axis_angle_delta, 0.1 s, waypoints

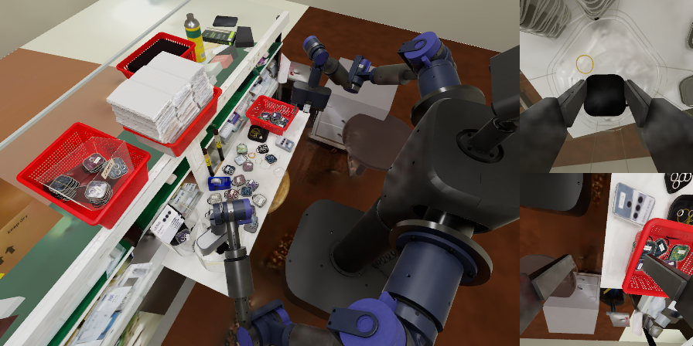R 390 -388 145, 4 0 -100, 99 13 4, 89. L 487 291 54, 10 4 -99, -39 -92 -8, 44. Camera 235 488 1030, 21 -48 -85, -92 -40 0

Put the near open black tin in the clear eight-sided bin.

right position: 0.1 0.0 0.0; rotation: -0.37 -0.89 0.25 0.3; gripper: 9.0
left position: -0.2 -0.3 -1.5; rotation: -0.90 0.42 -0.12 3.8; gripper: 3.5
